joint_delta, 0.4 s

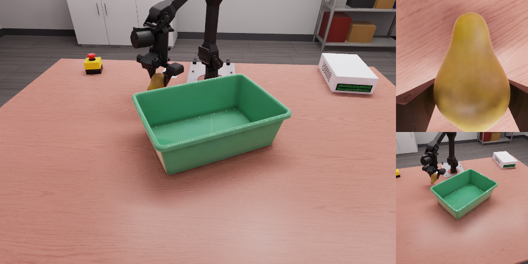R joints -47 85 56 -56 3 -18, 170 -200 72, 2 -10 -99, -50 -87 8, 57. Camera 1130 12 545, -80 -5 -59, -6 100 0

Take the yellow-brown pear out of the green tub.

R501509481527500502488
